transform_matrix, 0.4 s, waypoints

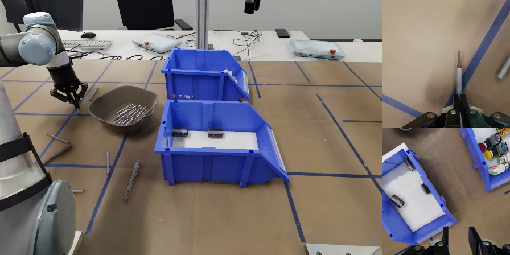R 492 -126 382, 1 0 -100, 86 -50 1, 28. L 597 471 15, -1 0 -100, 48 -88 0, 5. Camera -68 -18 508, 74 5 -67, 5 -100 -2
right matrix: 0.504 0.863 0.007 0.492 0.863 -0.504 0.002 -0.126 0.005 0.005 -1.000 0.382; gripper: 0.028
left matrix: 0.877 0.481 -0.006 0.597 0.481 -0.877 0.001 0.471 -0.004 -0.004 -1.000 0.015; gripper: 0.005

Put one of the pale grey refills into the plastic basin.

right matrix: 0.506 0.862 0.007 0.492 0.862 -0.506 0.002 -0.126 0.005 0.005 -1.000 0.382
left matrix: 0.915 0.404 0.001 0.597 0.404 -0.915 -0.002 0.471 0.000 0.003 -1.000 0.047; gripper: 0.000
